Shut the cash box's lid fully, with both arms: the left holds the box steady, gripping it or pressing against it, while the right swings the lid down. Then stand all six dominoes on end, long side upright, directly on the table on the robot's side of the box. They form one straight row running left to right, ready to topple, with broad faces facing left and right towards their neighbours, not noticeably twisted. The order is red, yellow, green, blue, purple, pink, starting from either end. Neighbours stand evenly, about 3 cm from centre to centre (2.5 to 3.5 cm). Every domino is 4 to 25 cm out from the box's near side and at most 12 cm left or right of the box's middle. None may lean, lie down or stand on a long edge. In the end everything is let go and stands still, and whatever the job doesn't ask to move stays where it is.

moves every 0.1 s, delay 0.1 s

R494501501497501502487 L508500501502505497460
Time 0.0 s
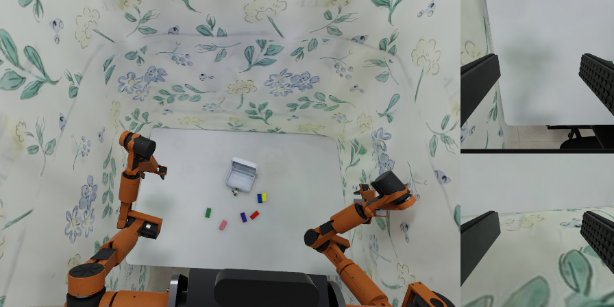C564 R616771327502596527505473596073e570749291 L419780356502600502600498496072e410754303

R488501502494501503487 L515499505505511494460
R476502503488502506491e503494509 L529506507509519490468
R465504505483504510500e502489513 L542512508512525487488
R459505505479505512500 L547528507512523488500
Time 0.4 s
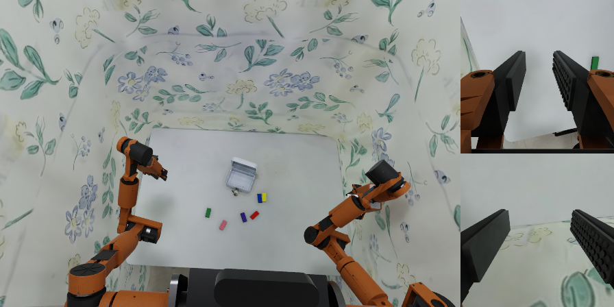C564 R608772328494599513511487599058e569746293 L429782357515598509596488473027e410758298

R455505506477506513500 L550541508512519490500
R452503507476505514500 L551548508511517492500
R452504506475505514500e501477519 L550554507510515493500
R453504506476505514500e507480518 L550553508511514493500
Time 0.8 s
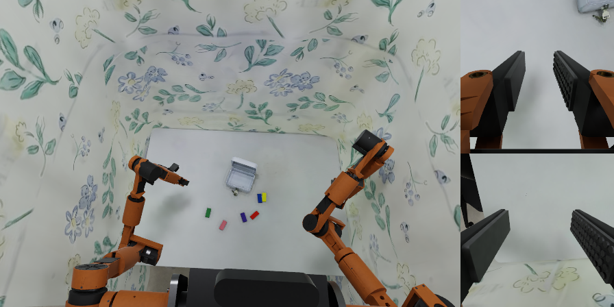C564 R588775331472594481521525594058e567736301 L450799359535592518581481444028e410768283

R453503505476505515500 L550552507513515493500
R453503506476506515500 L550539508518518493500
R453503507477505515500 L551528508521520492500e502510471
R457502506480504514500 L542518507519518492500
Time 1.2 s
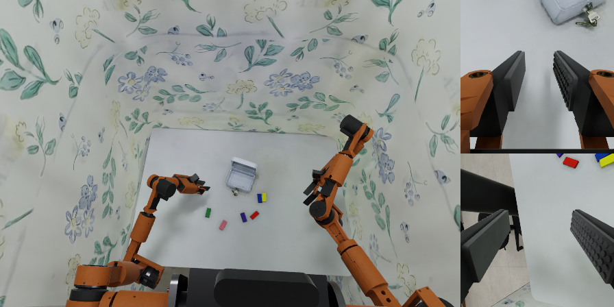C564 R565777334446568451519567572058e572727309 L475820362554579529557491418028e411774268

R461502506482505512500 L534510507516515493500
R473502505488503508500 L521506506509508497500
R484500503493501506500 L509505504503502499500
R493499502497501503500 L504503503
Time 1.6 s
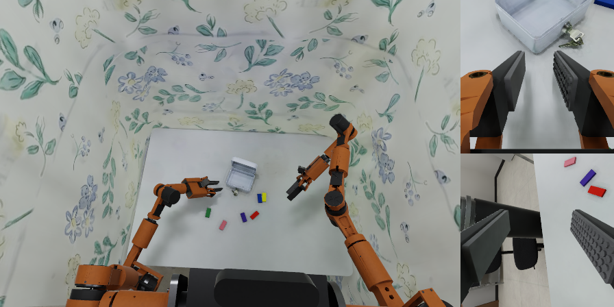C564 R553778336435551443513581557058e580723314 L484823363563571532546499411028e410776263

L501501503
L501500502
hold
hold
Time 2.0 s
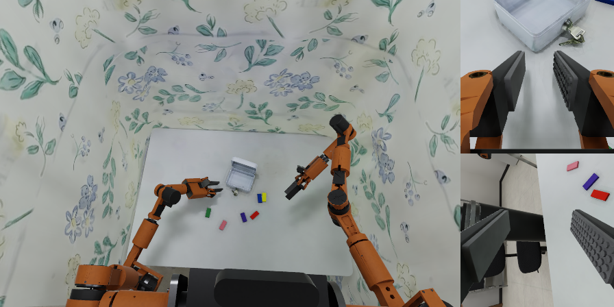C564 R552778337434549443513582556058e582723314 L485824363563571531545499411028e410776263

L500500502
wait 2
R500501499e501500500
R501502497499499500500e502499501
R501503494497498500500e503499501
R501505492497498500500e503499501
R501507490496497500500e502499501
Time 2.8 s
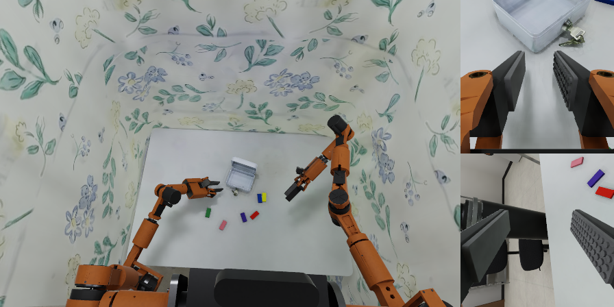C564 R552779334435547440511584553058e583722315 L485824363563571531545499411028e410776263

R501507487495496500500e503499501
R501508485496496500500e502500500
R501509484496495500500e501500500
R501508484497493500500e505500501
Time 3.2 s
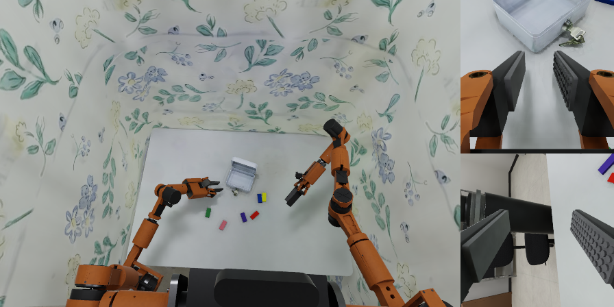C564 R553782328439542433508587548058e585722315 L485824363563571531545499411028e410776263

R501508484498492501500e505500501
R501510485499491501500e507501502
R500510487500490502500e508501502
R500510490502490502500e507501501
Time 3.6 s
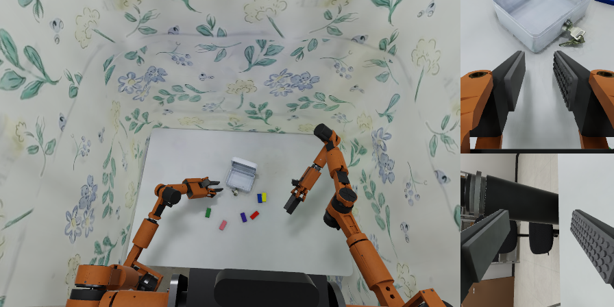C564 R553786321449540424499588547058e587722316 L485824363563571531545499411028e410776263

R499510494505490503500e503503500
R498510499507491503500e504504500
R497511504508491503500e505504500
R496512508510492504500e505504500
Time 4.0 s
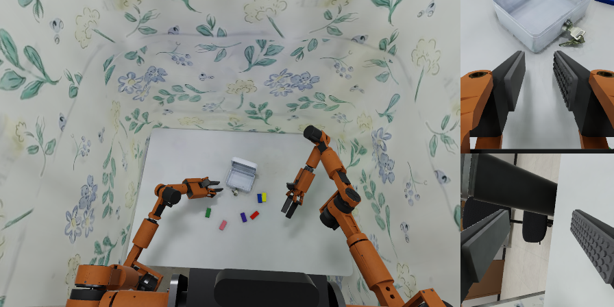C564 R552791321458546422488583555058e589723316 L485824363563571531545499411028e410776263

R496512515512494504500e503504500
R494510520512495503500e503505500
R494509524513496503500e502508499
R494508528514498503500e505512497
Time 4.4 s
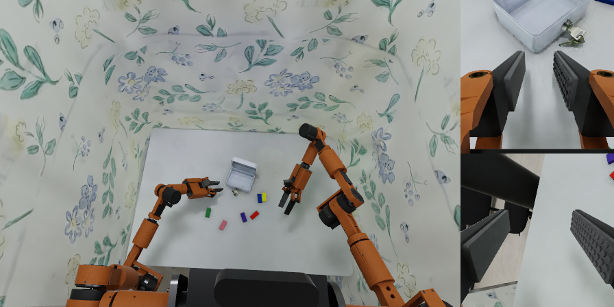C564 R551796328462558428480571568058e592725316 L485824363563571531545499411028e410776263

R493507533515500504500e506511497
R497507533514502502500e504507498
R498504532513503502500e504507498
R499502532512503502500e502506498
